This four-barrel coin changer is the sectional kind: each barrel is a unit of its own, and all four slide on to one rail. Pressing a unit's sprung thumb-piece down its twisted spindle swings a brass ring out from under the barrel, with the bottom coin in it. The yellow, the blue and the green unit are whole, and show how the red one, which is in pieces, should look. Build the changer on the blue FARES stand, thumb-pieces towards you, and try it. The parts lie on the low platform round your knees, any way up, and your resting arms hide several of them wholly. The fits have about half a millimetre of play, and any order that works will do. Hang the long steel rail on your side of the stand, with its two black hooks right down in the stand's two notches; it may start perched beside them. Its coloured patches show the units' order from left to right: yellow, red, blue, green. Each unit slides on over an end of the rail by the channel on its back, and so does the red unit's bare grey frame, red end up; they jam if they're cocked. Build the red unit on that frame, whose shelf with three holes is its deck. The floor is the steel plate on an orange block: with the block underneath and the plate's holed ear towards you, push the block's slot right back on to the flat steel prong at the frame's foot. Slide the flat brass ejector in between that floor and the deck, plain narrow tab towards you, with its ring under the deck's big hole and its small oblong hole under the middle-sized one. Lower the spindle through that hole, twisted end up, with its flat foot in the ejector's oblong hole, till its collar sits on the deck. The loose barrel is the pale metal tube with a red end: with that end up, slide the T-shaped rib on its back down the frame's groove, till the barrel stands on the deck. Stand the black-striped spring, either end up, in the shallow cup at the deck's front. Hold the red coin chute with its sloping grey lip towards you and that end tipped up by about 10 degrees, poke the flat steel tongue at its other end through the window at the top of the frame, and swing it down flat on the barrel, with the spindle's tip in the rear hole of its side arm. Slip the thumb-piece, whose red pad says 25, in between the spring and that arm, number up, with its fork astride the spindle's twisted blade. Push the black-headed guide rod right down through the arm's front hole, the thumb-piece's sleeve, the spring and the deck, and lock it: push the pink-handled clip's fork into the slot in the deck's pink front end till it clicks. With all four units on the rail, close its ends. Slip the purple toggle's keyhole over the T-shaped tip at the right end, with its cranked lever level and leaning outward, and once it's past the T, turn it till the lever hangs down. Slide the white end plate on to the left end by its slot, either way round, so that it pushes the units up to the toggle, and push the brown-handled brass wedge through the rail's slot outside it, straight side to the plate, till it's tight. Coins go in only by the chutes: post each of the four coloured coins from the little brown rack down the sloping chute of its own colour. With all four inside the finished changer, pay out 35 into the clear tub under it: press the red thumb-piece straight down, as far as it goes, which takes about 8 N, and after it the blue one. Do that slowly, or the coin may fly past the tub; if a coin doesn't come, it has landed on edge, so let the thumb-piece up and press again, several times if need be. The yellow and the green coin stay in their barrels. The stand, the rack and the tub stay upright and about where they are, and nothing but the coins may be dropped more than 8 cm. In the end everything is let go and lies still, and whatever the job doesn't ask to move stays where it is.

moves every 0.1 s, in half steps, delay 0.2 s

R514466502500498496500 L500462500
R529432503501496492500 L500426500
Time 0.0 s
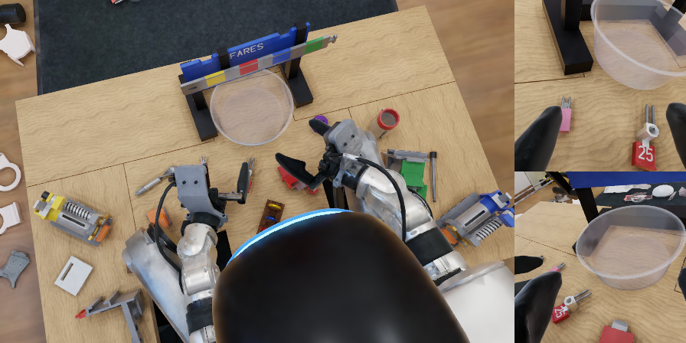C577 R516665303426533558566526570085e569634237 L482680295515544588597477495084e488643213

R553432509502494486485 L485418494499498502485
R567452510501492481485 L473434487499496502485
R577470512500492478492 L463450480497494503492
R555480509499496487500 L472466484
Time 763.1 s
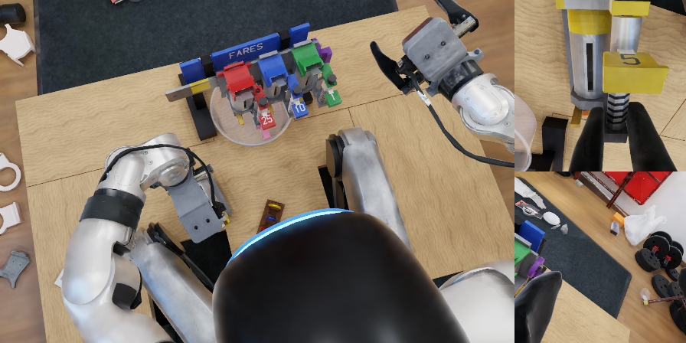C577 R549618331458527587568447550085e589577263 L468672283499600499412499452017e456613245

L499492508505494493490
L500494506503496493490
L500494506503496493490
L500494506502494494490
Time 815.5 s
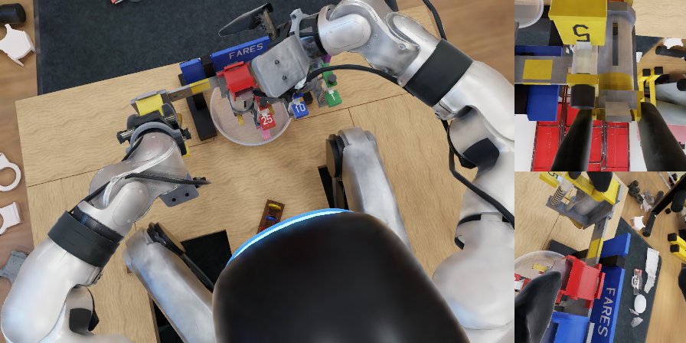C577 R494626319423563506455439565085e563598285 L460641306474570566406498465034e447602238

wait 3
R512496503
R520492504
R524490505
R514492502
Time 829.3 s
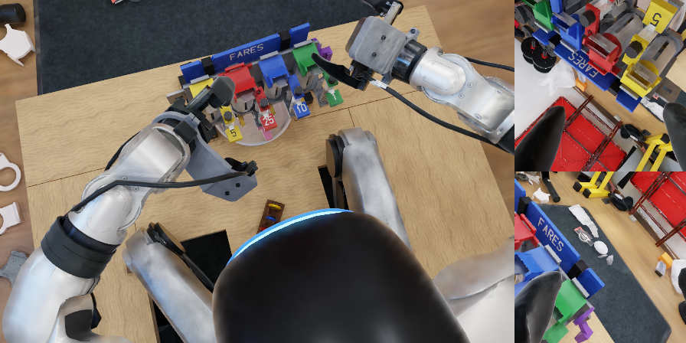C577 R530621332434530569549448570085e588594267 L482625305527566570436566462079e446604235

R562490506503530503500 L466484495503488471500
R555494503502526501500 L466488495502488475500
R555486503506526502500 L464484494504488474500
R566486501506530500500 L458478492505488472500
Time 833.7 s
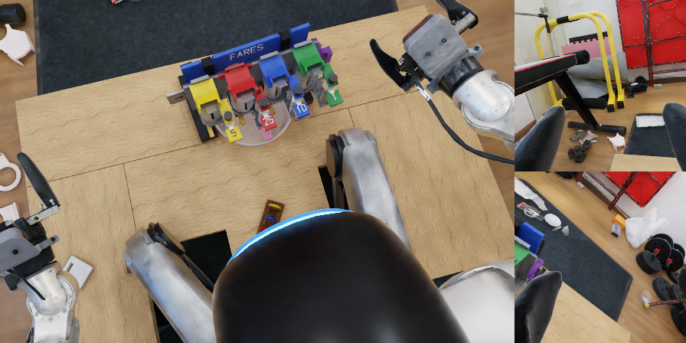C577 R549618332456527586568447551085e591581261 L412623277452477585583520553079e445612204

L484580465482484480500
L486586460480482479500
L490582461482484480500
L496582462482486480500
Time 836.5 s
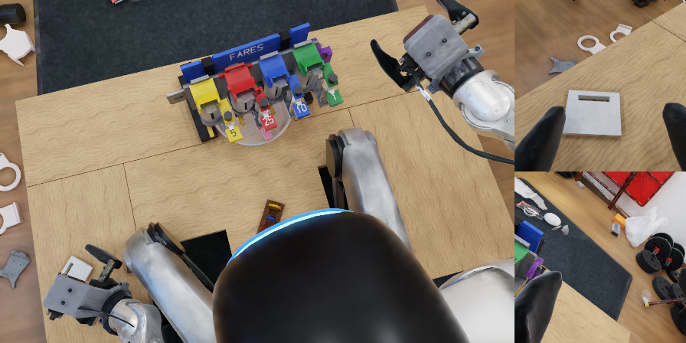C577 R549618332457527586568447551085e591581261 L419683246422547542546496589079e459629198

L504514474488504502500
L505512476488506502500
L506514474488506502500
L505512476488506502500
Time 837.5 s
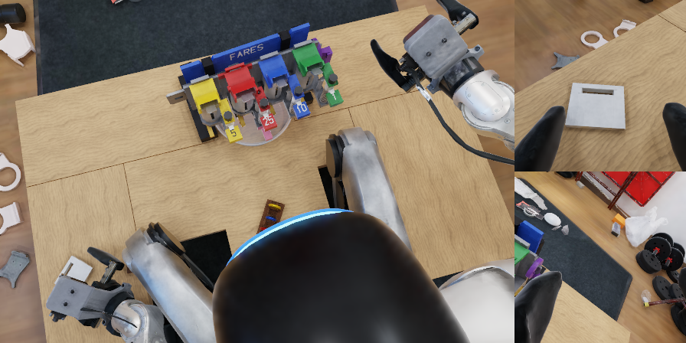C577 R549618332457527586568447551085e591581261 L419683245422547541545496589079e459629198

L505512478491506501500
L505512476490506503500
L505512476490506503500
L504512476490506503500
L505512476488506502500
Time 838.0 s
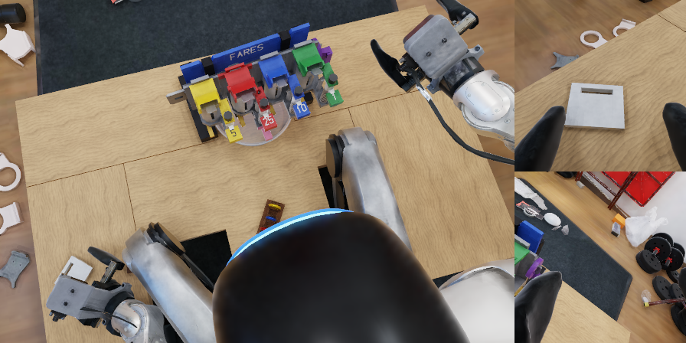C577 R549618332457527586568447551085e591581261 L419683245422547541545496589079e459629198

L505512476489506500500
L505512476489506500500
L505512478491506501500
L504512476490506503500
L504512476490504503500
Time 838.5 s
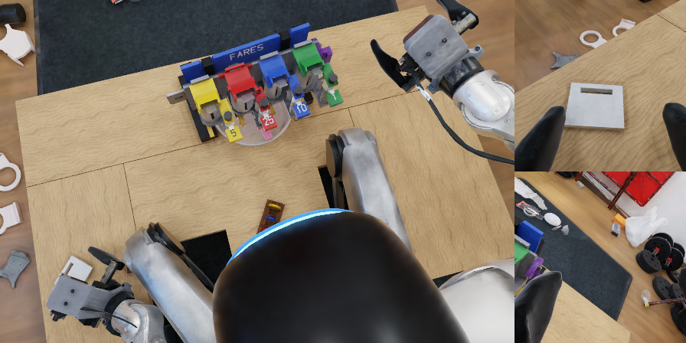C577 R549618332457527586568447551085e591581261 L419683245422547541545496589079e459629198

L504512476490504503500
L505512476488506502500
L505510478490506503500
L505510478490506503500
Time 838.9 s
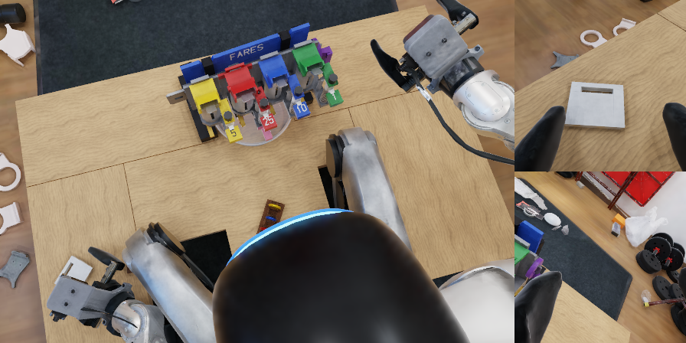C577 R549618332457527586568447551085e591581261 L419683245422547541545496589079e459629198

L505510478490506503500
L505510478490506503500
L505510478491506501500
L503508482491506501500
L503506488496504500500
L503506493
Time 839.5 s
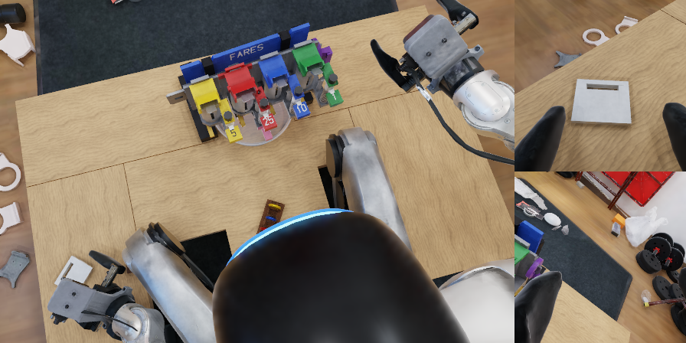C577 R549618332457527586568447551085e591581261 L419684243422548541546499589079e459629197

L503506493
L502506490
L502504490
L502504490
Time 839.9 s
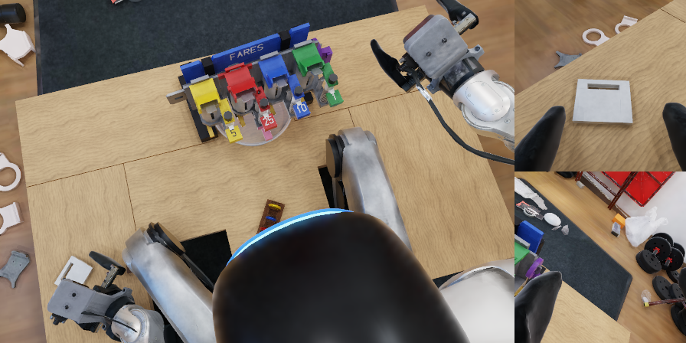C577 R549618332457527586568447551085e591581261 L419684243423548541547499588079e459629197

L504504491
L503504493
L503504493
L503504493
L503504493
L503504493
L502502494
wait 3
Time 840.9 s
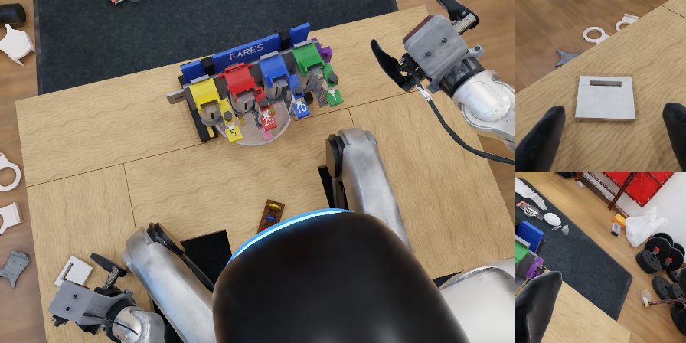C577 R549618332457527586568447551085e591581261 L419684242423548541547500588079e459629197

L486508503498500499500
L474516506
L465520505497498497500
L474516500
L478512500
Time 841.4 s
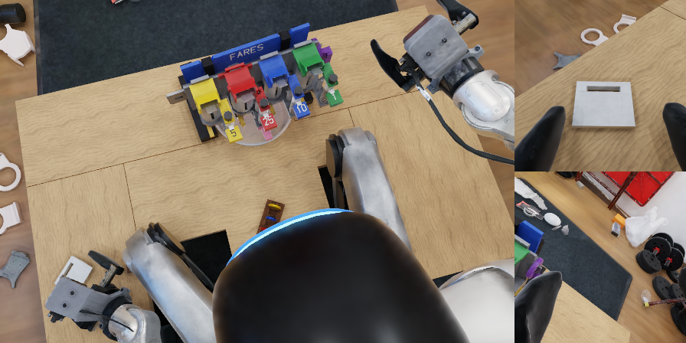C577 R549618332457527586568447551085e591581261 L416686244424549542548500588079e459629199

L481512503
L483512504
L485510500
L485508500
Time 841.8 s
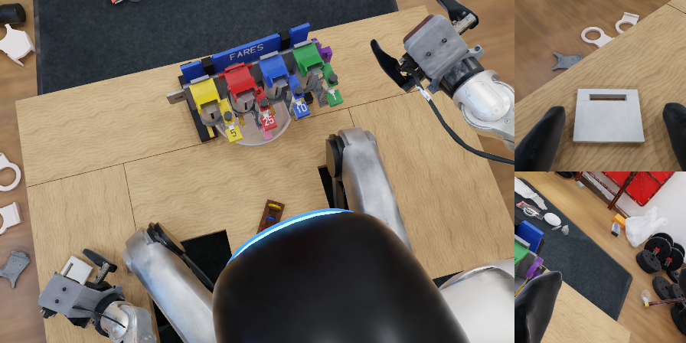C577 R549618332457527586568447551085e591581261 L413688245424550542549500587079e459631201

L486508503
L485510505
L488508502
L490504498
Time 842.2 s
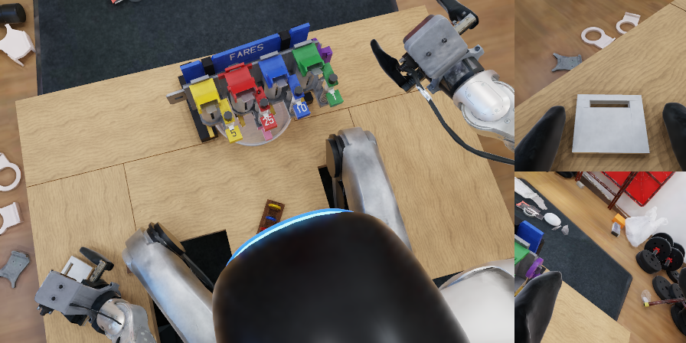C577 R549618332457527586568447551085e591581261 L412689246424550542549500587079e460632203

L494502498
hold
hold
hold
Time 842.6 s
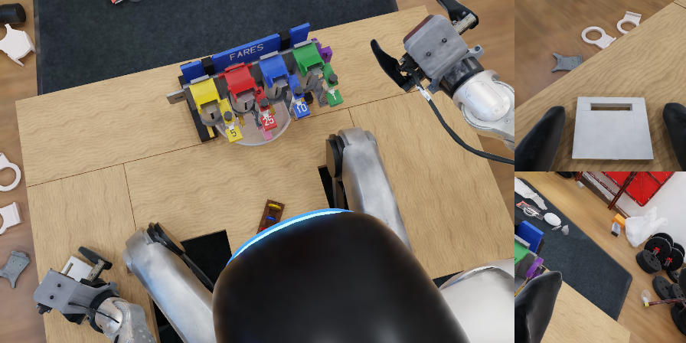C577 R549618332457527586568447551085e591581261 L411690246424550542549501587079e460632204

L495500502
L493502501
L494502500500500500460
L496500498498500499460
L498500499498500499460
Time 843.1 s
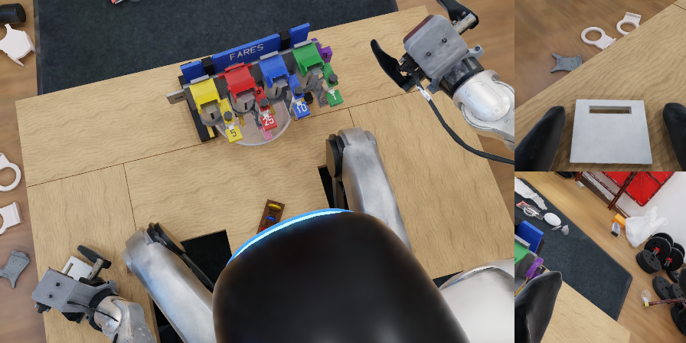C577 R549618332457527586568447551085e591581261 L410690246424550542548500588062e460632204

L500500500501500498460
L498500499500498500460
L498500499500498500460
hold
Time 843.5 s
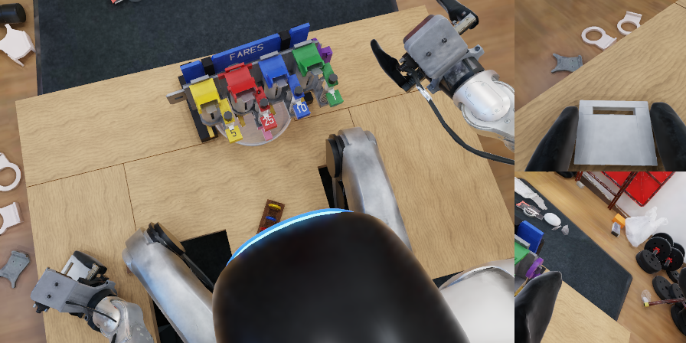C577 R549618332457527586568447551085e591583262 L410690246424550541548500588057e460632205

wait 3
R480518501490494509500
R461536499480488518500
R444552494473484519500
R438560488471480514500
R453542487479484509500
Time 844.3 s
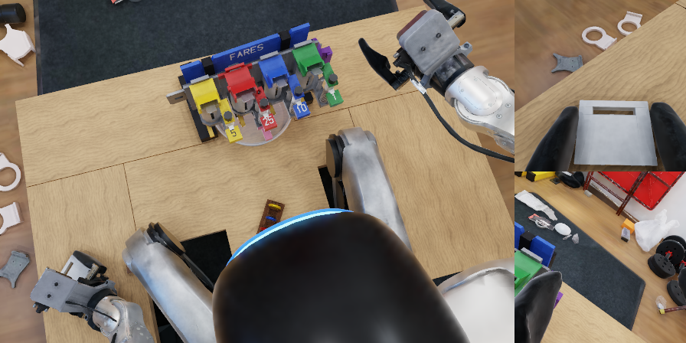C577 R542621333448528581570459559085e591588263 L410690246424550541548500588057e460632205

R450534486482484506500
R438528483484480508500
R438522483485482509500
R439520479486480507500
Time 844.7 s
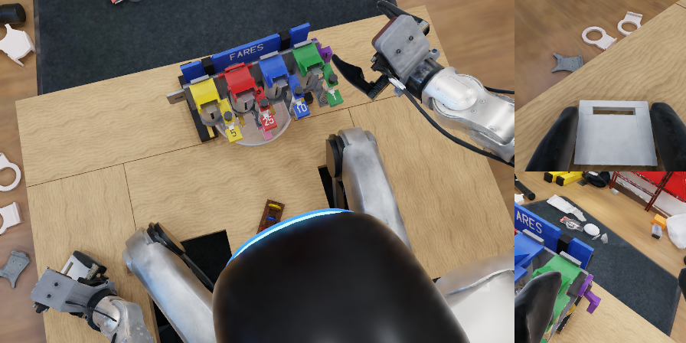C577 R531627330437533570565473571085e589597266 L410690246424550541548500588057e460632205

R430516476485478509500
R432512476487478510500
R433510473486478507500
R429506469487474505500
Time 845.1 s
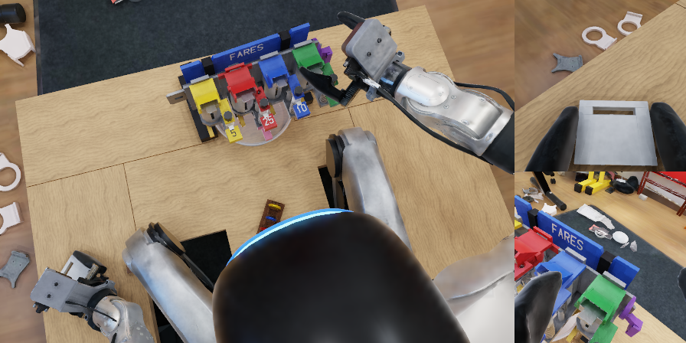C577 R519630327427534559557483580085e585602270 L410690246424550541548500588057e460632205

R429502469489476506500
R430502465489476506500
R432498461489474506500
R433496462491474507500
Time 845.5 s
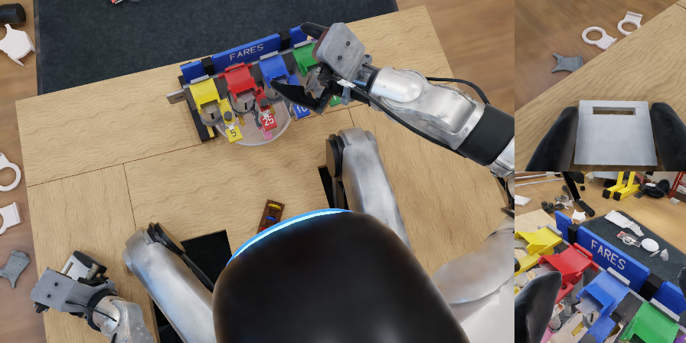C577 R508630323419534548547490588085e580605273 L410690246424550541548500588057e460632205

R457496474494484504500
R462496476495486502500
R464492477497486503500
R461490473497484503500
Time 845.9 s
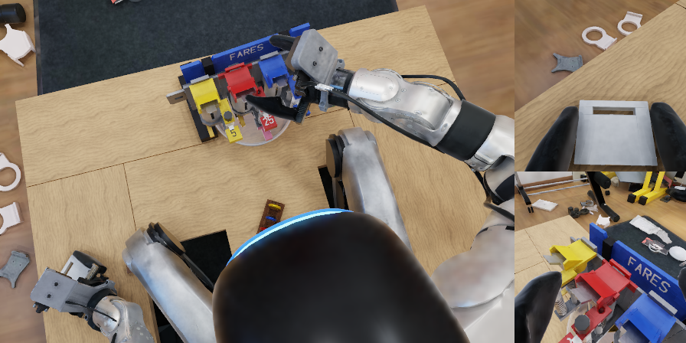C577 R499630318413534536537496593085e576607276 L410690246424550541548500588057e460632205

R468492478497488503500
R473490480497490501500
R476490484499490502500
R476490484498490504500
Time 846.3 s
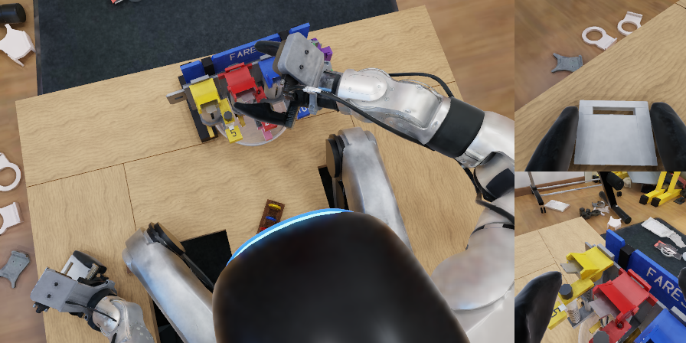C577 R496630315411534531532497595085e574608277 L410690246424550541548500588057e460632205

R475490483498490504500
R476490484498490504500
R480490485499492502500
R486490488499494502500
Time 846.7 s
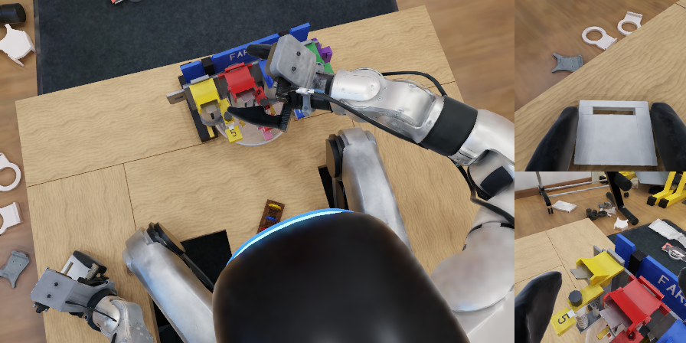C577 R493630313410534527528499596085e573608278 L410690246424550541548500588057e460632205

R489490491
R489490491
R490490492
R490490492
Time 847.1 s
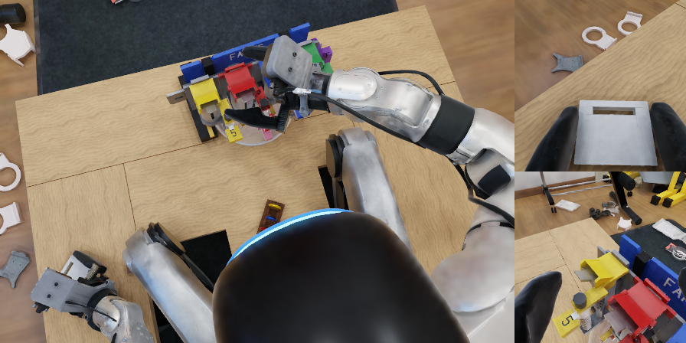C577 R492630313410534526527499596085e572608278 L410690246424550541548500588057e460632205

R490490492
R490490492
R490490492
R490490492
R490490494
R492490494
R493494495
R495496496
R495496496
R495496496
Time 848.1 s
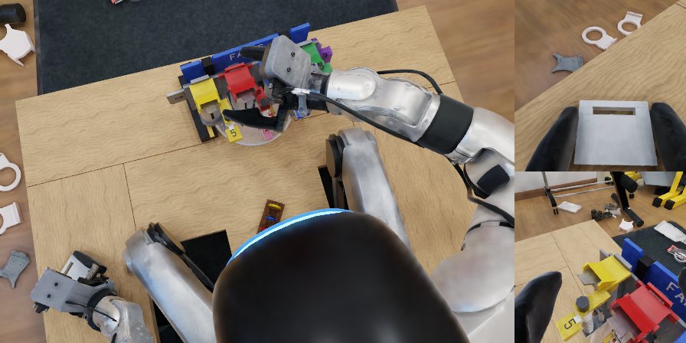C577 R491629313409534525526499597085e572608278 L410690246424550541548500588057e460632205

R495496496
R495496496
R495496496
R497496497
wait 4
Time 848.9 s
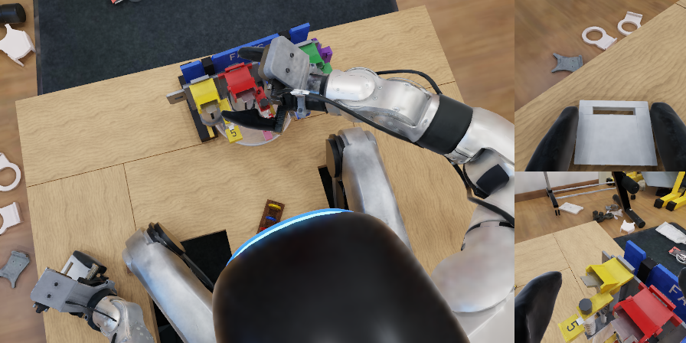C577 R491629312409533524525499597085e572608278 L410689246424550541548501588057e458630203

L500480500
L500460500
L507448505
L510446508
L510464508
L508484507
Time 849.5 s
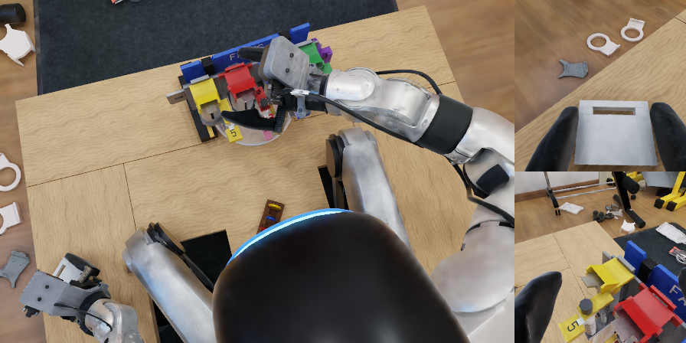C577 R491629312409533524525499597085e572608278 L409682245423550540547502588057e456627200

L505496504
hold
hold
hold
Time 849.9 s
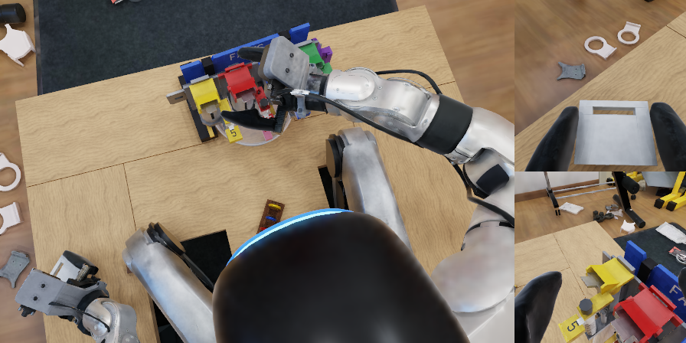C577 R491629312409533524525499597085e572608278 L410680246424551541547500588057e454625199

L499496513503506499490e499500502
L504492549508516497490e500506511
L512484593513528495490e504514523
L515476621518536494490e504518532
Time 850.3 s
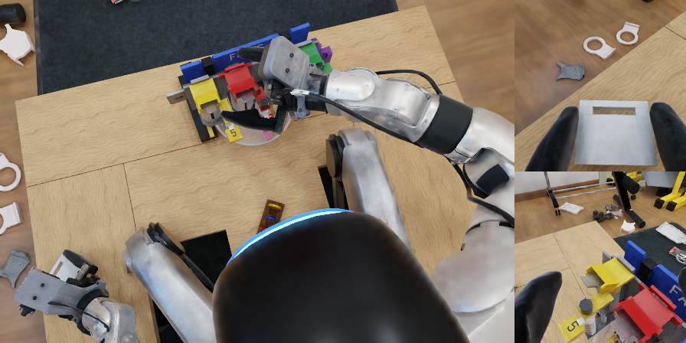C577 R491629312409533524525499597085e572608278 L410680248426551544550498587057e454625200

L518472620516538492490e505518535
L516474597514534493490e504514532
L512480565509524495490e502508520
L504488532503512497490e502504512
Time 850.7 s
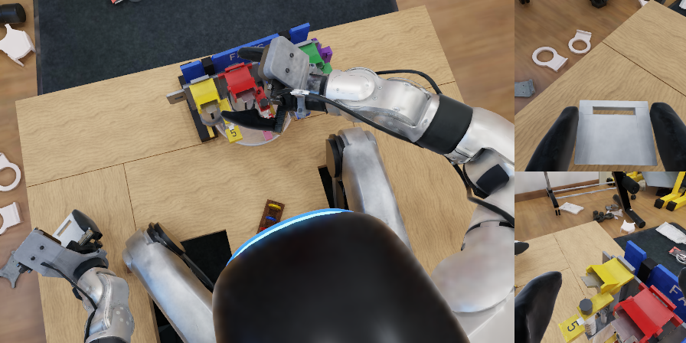C577 R491629312409533524525499597085e572608278 L414676269440549563567486573057e455628204

L501492513
L501494509
L503494508
L503494508
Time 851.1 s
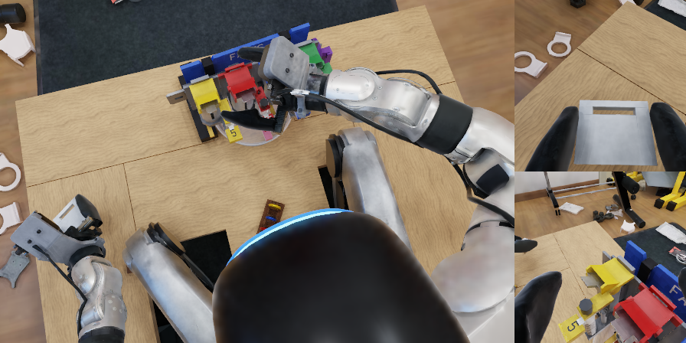C577 R491629312409533524525499597085e572608278 L414675272444550566570485570057e455628206

L503494508
L503494508
L503494508
L503494508
L501494507
L500494504
L500496504
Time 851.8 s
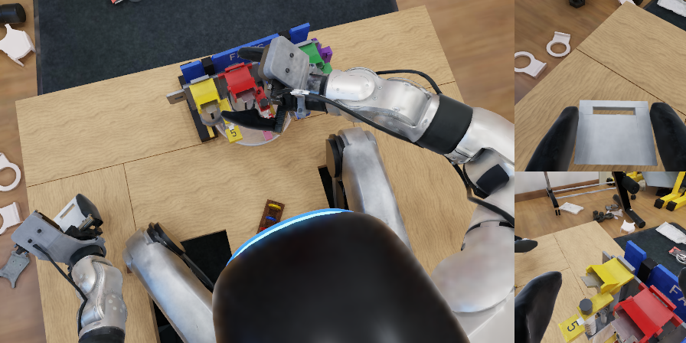C577 R491629312409533524525499597085e572608278 L414675273444549567570485570057e455628206

L500496504
hold
hold
L500498506503502499490e500502504
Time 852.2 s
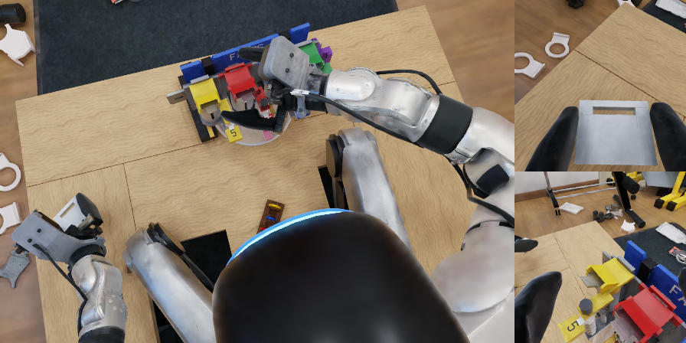C577 R491629312409533524525499597085e572608278 L414675273444549567570484570057e455629207

L502498520506502492490e504506512
L507500535511504483490e508512523
L514504549516506472490e512518533
L524504562520508461490e517520544
L540500572527512450490e520518551
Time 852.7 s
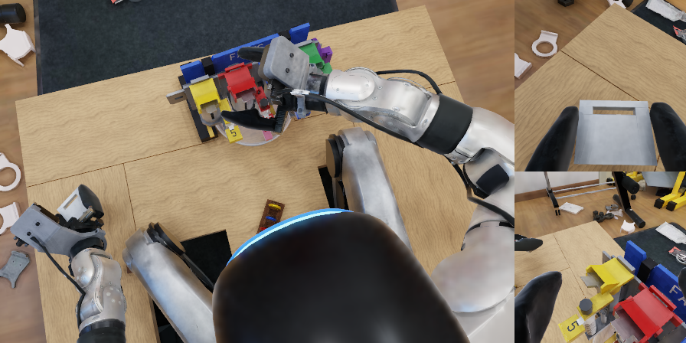C577 R491629312409533524525499597085e572608278 L417675279451549572570473566057e457630210

L558494580534514438490e522516557
L580486585540518430490e526512563
L600472588547522422490e528508563
L614454586550526419490e528504563
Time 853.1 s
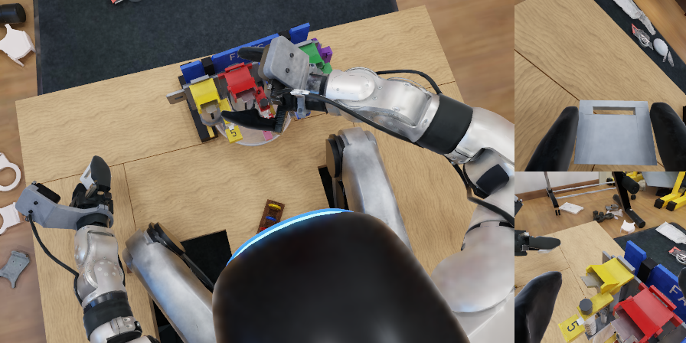C577 R491629312409533524525499597085e572608278 L427673294475546585558437551057e461633220

L617436578552528420490e530498560
L613424568553526424490e527496554
L599422554549524434490e525494545
L579430539538520449490e519494534
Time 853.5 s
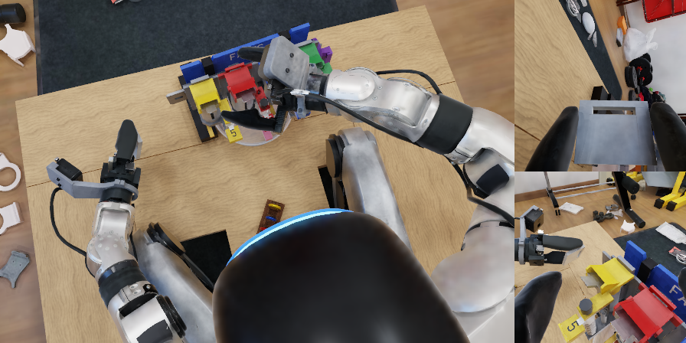C577 R491629312409533524525499597085e572608278 L447664309505521598524405519057e466634230

L553450524524514467490e512494522
L529472514513508484490e506498511
L516482509509504493490
L511486509505504498490
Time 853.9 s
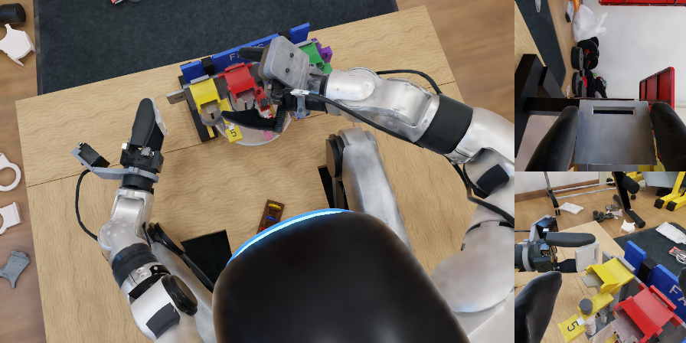C577 R491629312409533524525499597085e572608278 L456656313514503599501400502057e469634235

L511486509
L511488509
L510488508
L511488509
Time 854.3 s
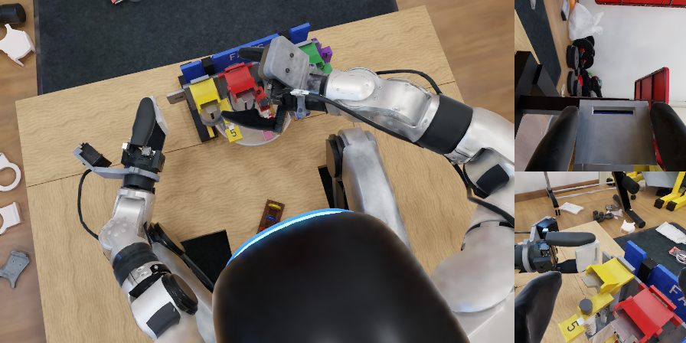C577 R491629312409533524525499597085e572608278 L456656314514502599500400502057e469634235

L511488509
L512488507
L511486509
L511486509
L512488507
L510488506
L510488508
L510488506
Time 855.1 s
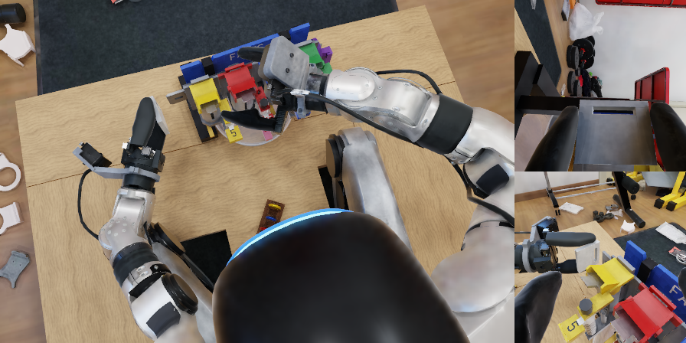C577 R491629312409533524525499597085e572608278 L456656314514502599500400502057e469634235

L510488506
L510488508
L510490506
L512490507
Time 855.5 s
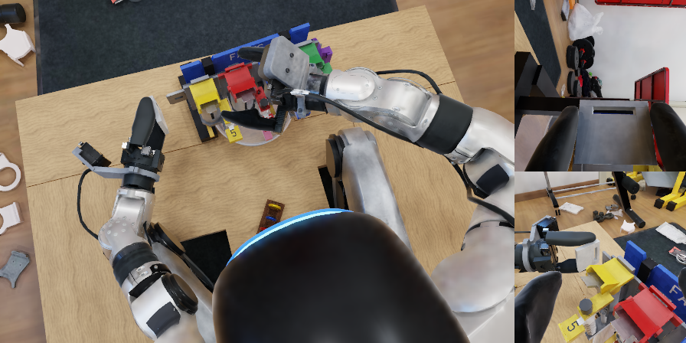C577 R491629312409533524525499597085e572608278 L456656314514502599500400502057e469634235

L512488507
L510488506
L510488506
L512490507
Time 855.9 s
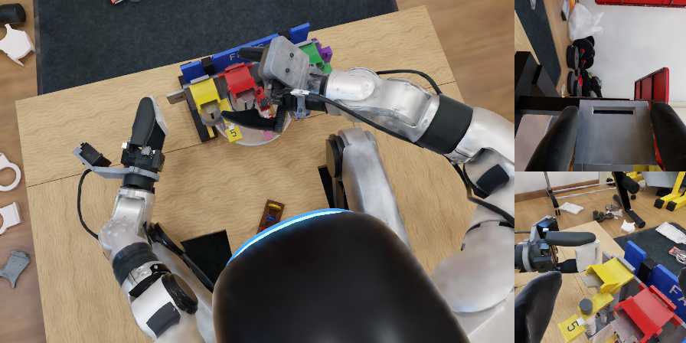C577 R491629312409533524525499597085e572608278 L456656314514502599500400502057e469634235

L510490506
L510490506
L512490507
L512488507
L510488506
L510488506
L510488506
L510488506
L510488506
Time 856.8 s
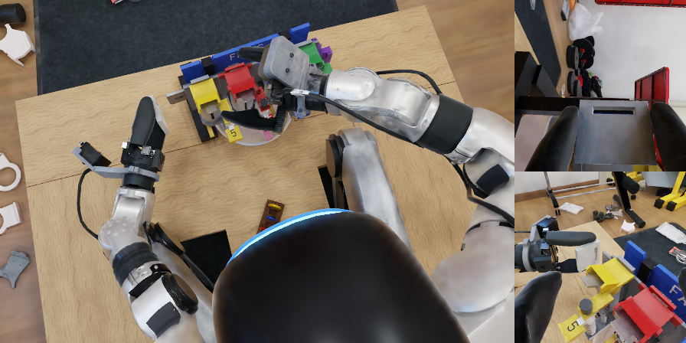C577 R491629312409533524525499597085e572608278 L456656314514502599500400502057e469634235

L510490506
L510490506
L512490507
L512490507
L512490507
L512490507
L512490507
L510490506
L508490506
L508490506
L508490506
L508490506
L508492506
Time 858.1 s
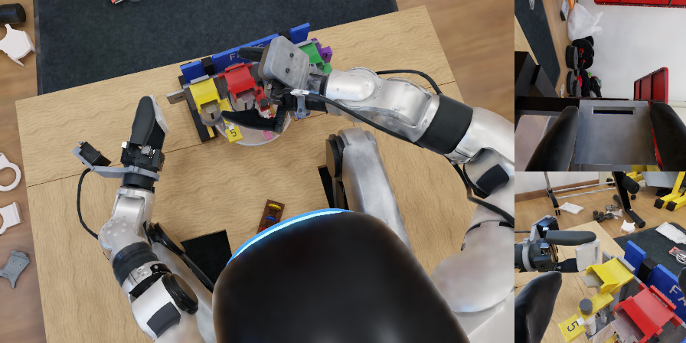C577 R491629312409533524525499597085e572608278 L456655314514501599500400501057e469634235

L508492506
L508492506
L508492506
L508492506
L508492506
L508492506
L507492505
L507492505
L505492504
L503494503
L505494504
L505494504
L503494503
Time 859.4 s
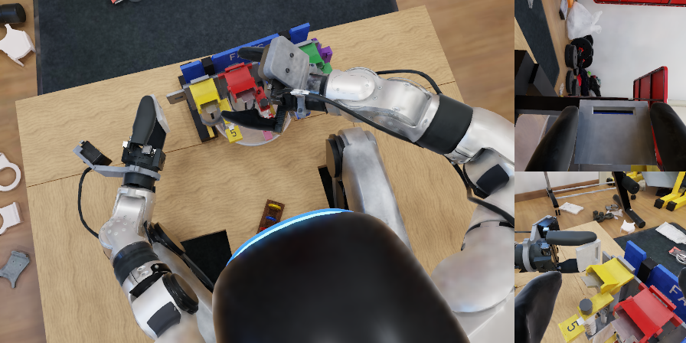C577 R491629312409533524525499597085e572608278 L457655314515501599500400501057e469633235

L505494504
L505494504
L503494503
L503494503
L505494504
L503494503
L503494503
L505494504
L503494503
L503494503
L503494503
L503494503
L505494504
L503494503
L503494503
L503494503
L501494503
L503494503
L503494503
L501494503
L503494503
L503494503
L501494503
L507490505506504500490
L511486509510506502490
L516492509506504502490
L517500507
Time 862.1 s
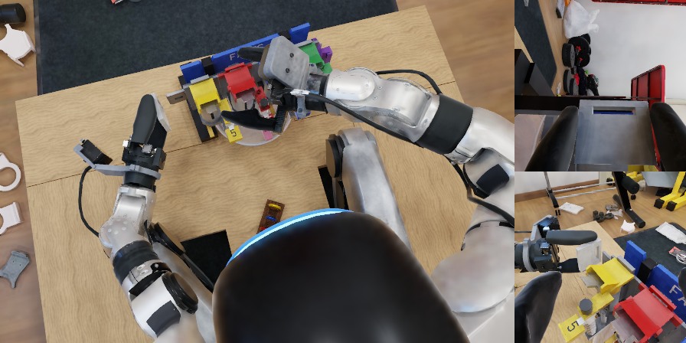C577 R491628312409533524525499597085e572608278 L458653315517497599499400497057e469633236

L513498505
L507498503
hold
hold
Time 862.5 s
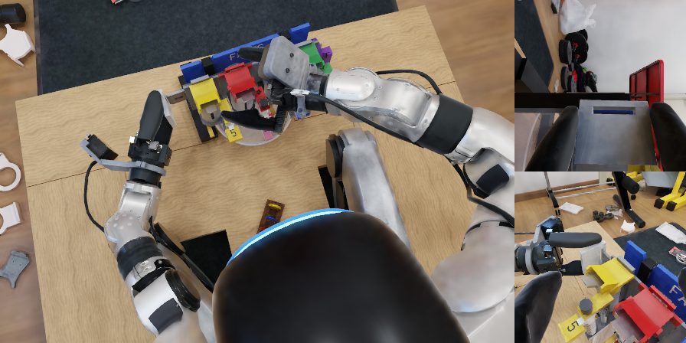C577 R491628312409533524525499597085e572608278 L460653316517497598500400497057e470633237

hold
hold
L501498498501498498490
hold
hold
